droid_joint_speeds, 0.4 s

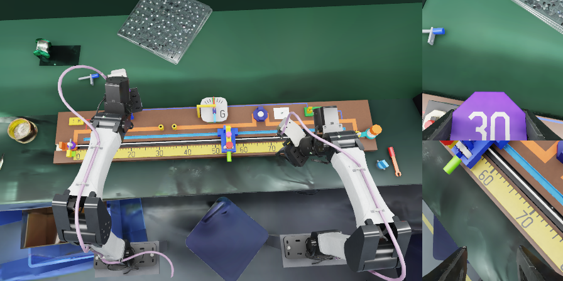R joints 3 87 66 -57 -30 -39, 300 -210 160, 16 50 -85, 73 -64 -25, 38. L joints -7 105 83 -26 -12 -12, 500 281 184, 67 13 -73, 16 -99 -2, 46. Camera 81 24 1084, 27 -1 -96, -5 -100 0

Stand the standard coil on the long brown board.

[0.00, 0.00, 0.00, 0.00, 0.00, 0.00, 0.57, -0.23, 0.00, -0.13, 0.13, -0.03, -0.05, 1.00]
